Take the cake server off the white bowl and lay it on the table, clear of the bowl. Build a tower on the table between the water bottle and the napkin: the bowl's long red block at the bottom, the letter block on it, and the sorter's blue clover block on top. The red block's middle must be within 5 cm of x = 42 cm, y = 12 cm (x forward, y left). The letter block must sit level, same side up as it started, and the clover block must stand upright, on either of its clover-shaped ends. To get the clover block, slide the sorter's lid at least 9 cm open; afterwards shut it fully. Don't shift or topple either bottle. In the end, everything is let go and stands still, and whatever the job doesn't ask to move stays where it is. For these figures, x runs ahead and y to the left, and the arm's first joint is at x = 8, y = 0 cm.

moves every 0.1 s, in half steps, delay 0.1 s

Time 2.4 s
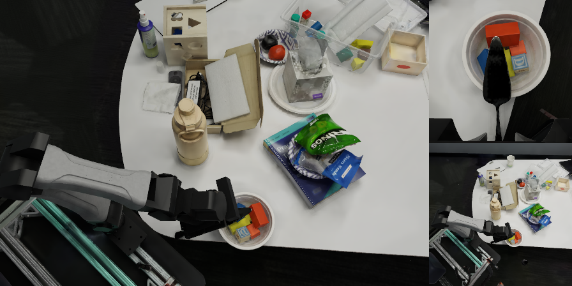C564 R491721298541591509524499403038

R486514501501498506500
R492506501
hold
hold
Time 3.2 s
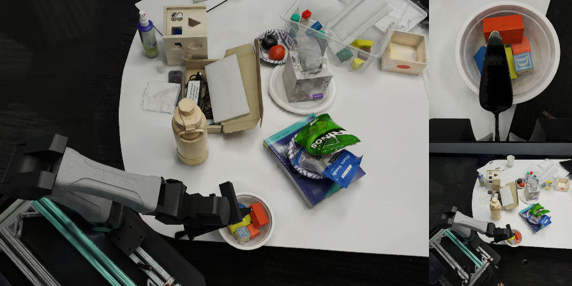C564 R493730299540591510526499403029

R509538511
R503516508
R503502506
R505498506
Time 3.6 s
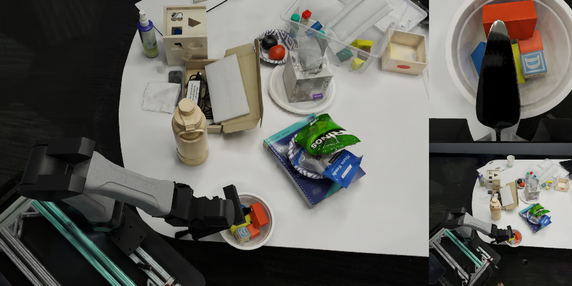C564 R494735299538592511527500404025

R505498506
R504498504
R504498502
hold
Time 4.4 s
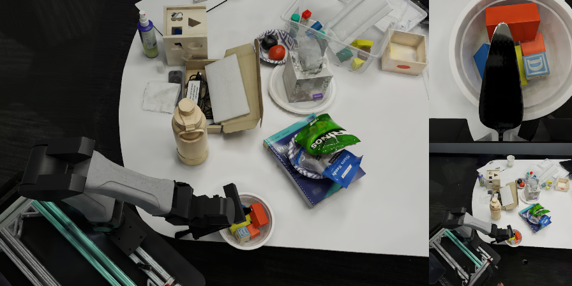C564 R494735300538592511527500404025

hold
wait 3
R502498500500500500475
R502498500500500500475
R504498500500500500488
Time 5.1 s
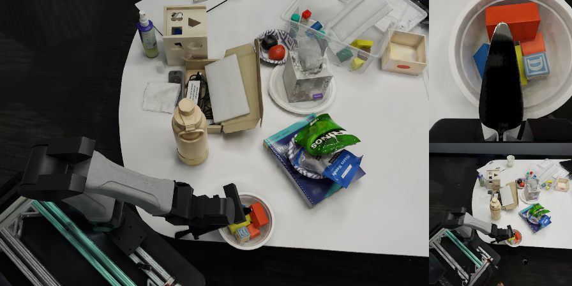C564 R494735300538592511527500404005

hold
R504498500
hold
R510452501499500494496
R518408500497500488496
R503412528495496492496
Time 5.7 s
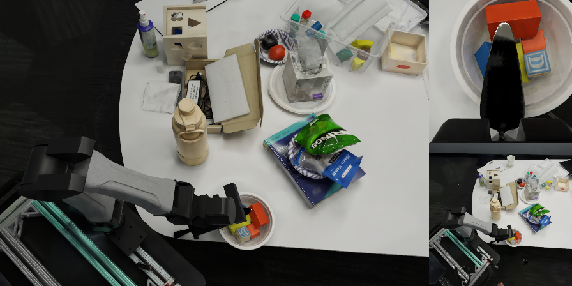C564 R493731301535593511527501404005

R489438555494494499496
R453494577492494521496
R431528579491498535496
R442542568488502537496
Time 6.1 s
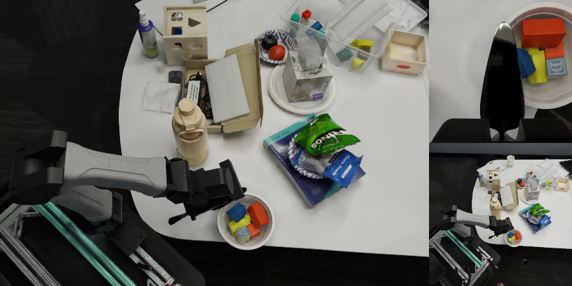C564 R488726313527596511537501407005

R453548557487504535496
R483556536488508525496
R506562518492508519496
R500556500493508513496
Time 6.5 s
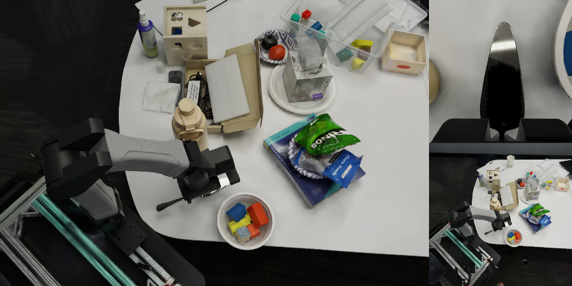C564 R482737321507600505536502407005

R481546490493504511496
R479524490496502504496
R477516488496502504496
R477510490496502504496
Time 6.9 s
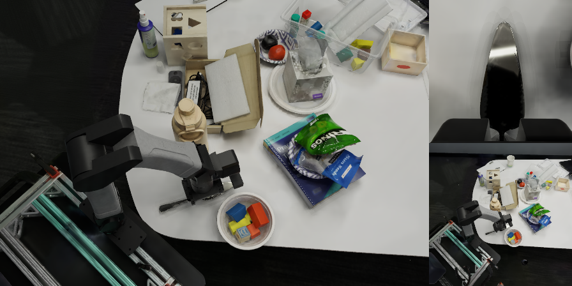C564 R482742321505600503535501406005

R481508492
R481508492
R481508490
R485504491
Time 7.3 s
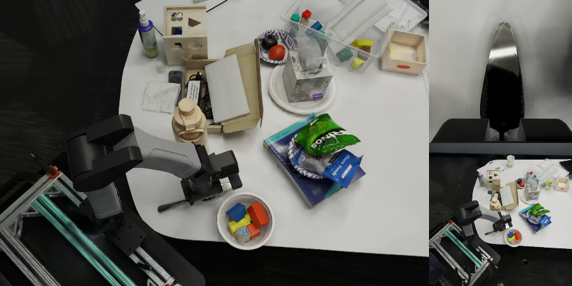C564 R482742320504600503534501406005

R494502497
hold
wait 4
R500498500500500500514
R500498500500500500512
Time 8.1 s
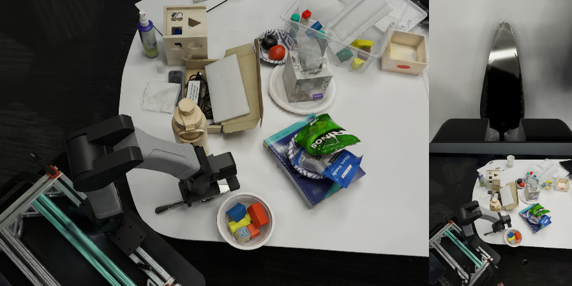C564 R480743319503600502534501406005

R500498500500500500511
hold
hold
hold
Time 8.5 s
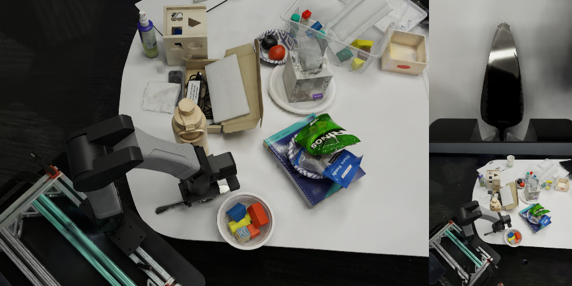C564 R480743319503600502534501406015

hold
R520446496502498496517
R537392492503498492517
R575370491508498479523
R607376488513496469512
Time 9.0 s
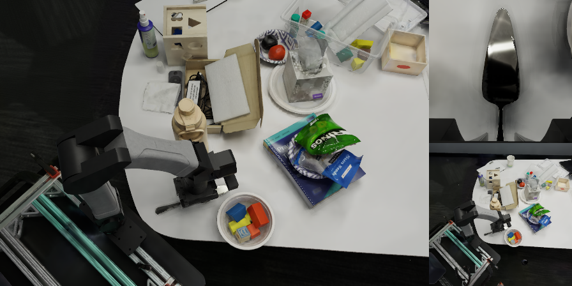C564 R479733318500600501534501406037

R618416473513494469518
R625450462513492469507
R634466455513490465514
R638470455512488463508
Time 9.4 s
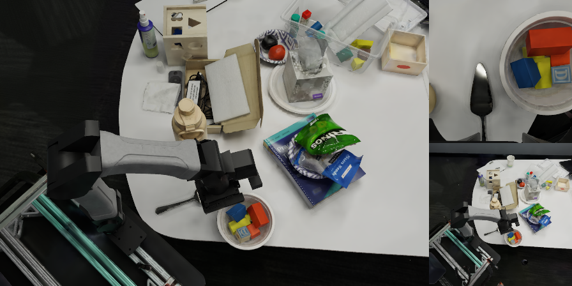C564 R498720313519598506531499405058

R625480458513486469513
R615490463513486471507
R594516479510486479508
R578536493507488487500
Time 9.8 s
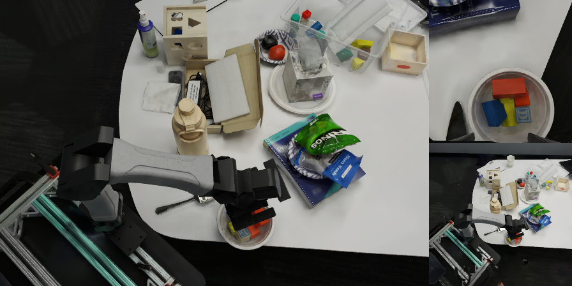C564 R520718305539591511532498405072

R546532502506490495500
R528516501504492498500
R522498500504494496500
R522496498504494496500
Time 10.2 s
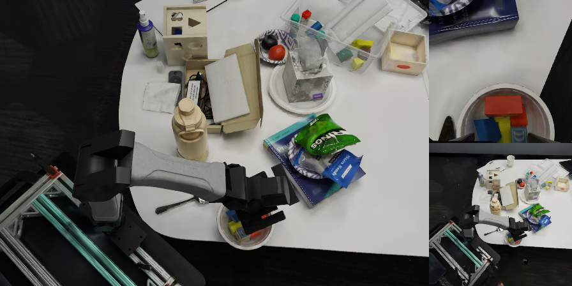C564 R523722306539591513535499406072

R520496498504496496500
R520496498504496496500
R516496498
R510500499
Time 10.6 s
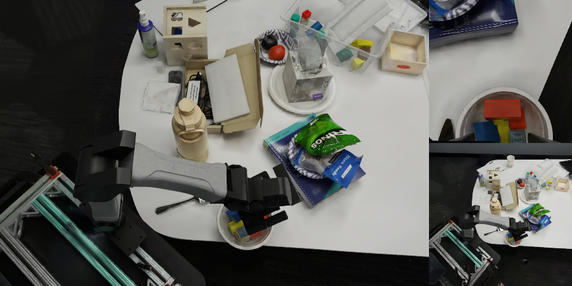C564 R525722306540590515536499407072

R504500500
hold
hold
hold
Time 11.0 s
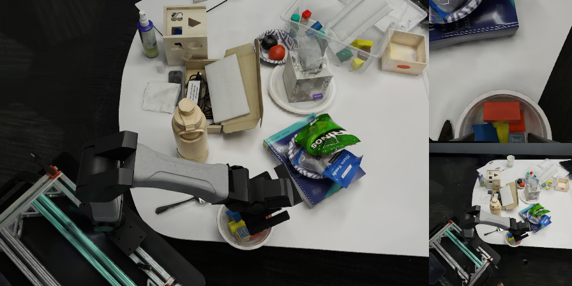C564 R526722306541590516537500407072

R506520503498496500500
R513540511498494502500
R511550511498494504500
R507548507498496504500
R509536507
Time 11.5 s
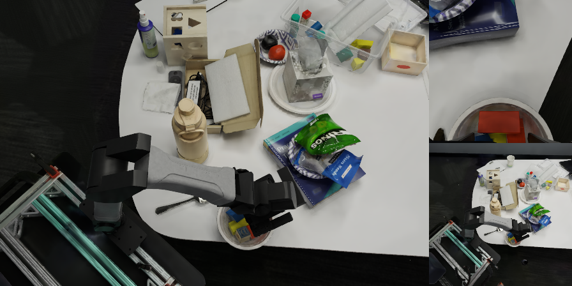C564 R529728305541590516538499408072

R505534508
R497526508
R493516509
R491508507
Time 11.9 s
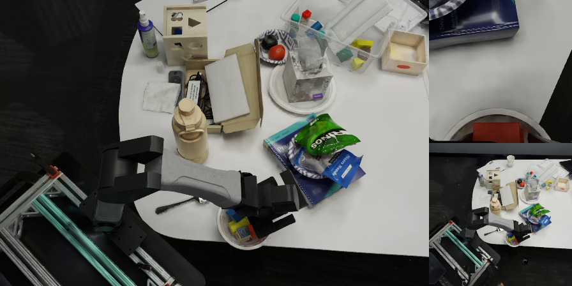C564 R531731305541590516538499408072

R493506507
R493506509
R493506509
R493506507
R492506505
R492506501
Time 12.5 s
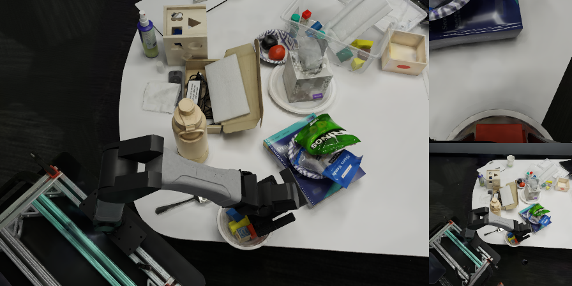C564 R531731306541590516539499408072

R492506501
R492506499
R492506499
R494506499
R496504498
hold
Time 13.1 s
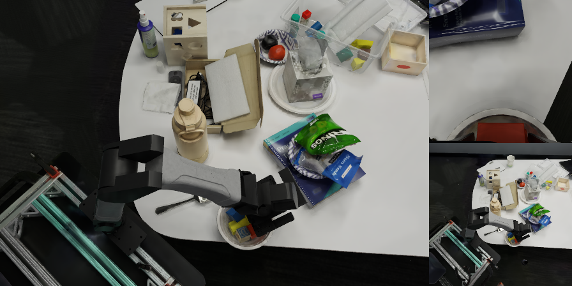C564 R530732307540590516539499408072

hold
hold
hold
R500500500502500500460
R500500500502500500460
